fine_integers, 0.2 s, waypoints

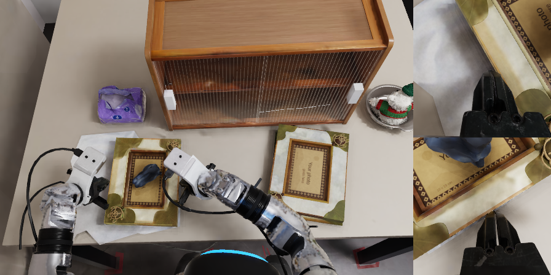R 284 144 28, 26 57 -78, 93 -37 5, 0. L 263 331 46, 54 -21 -82, -42 -91 -4, 0. Camera 2 5 860, 44 10 -89, 11 -99 -6
28358,14370,2773,-22030,-15269,-8156,0,26272,33052,4643,28377,-6418,9165,0

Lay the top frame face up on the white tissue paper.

26774,19731,3773,-21124,-15329,-8400,0,26004,35537,3643,28407,-4871,9375,0
